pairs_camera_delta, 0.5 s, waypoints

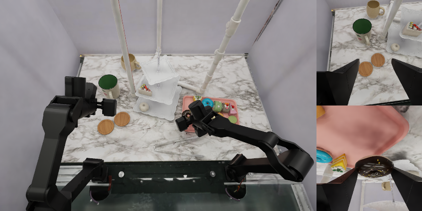R 159 50 871, -23 -15 96, -91 38 -16, 59. L -243 -7 684, 5 -14 99, 100 9 -4, 62. Camera 850, 0 -49 -87

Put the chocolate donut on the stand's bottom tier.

R: position x=-120 y=-5 z=-9 rotation rx=+6.1 ry=-7.2 rz=-1.1 grip=-5 | L: position x=+1 y=+0 z=+0 rotation rx=+0.1 ry=-0.1 rz=-0.6 grip=-1
